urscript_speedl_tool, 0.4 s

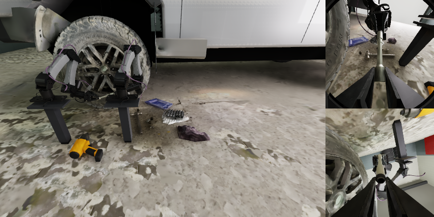R -372 506 1104, -95 26 -18, 11 -26 -96, 21. L -519 542 1076, 96 27 9, 14 -18 -97, 22. Camera 789, 0 51 86, 100 0 0

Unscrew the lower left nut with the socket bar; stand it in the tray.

speedl(in_tool([-0.008, 0.012, -0.043, -0.03, 0.00, 0.01]), a=5) # right
rq_move(255) # right
speedl(in_tool([0.000, 0.000, 0.000, 0.00, 0.00, 0.00]), a=5) # left
rq_move(255) # left
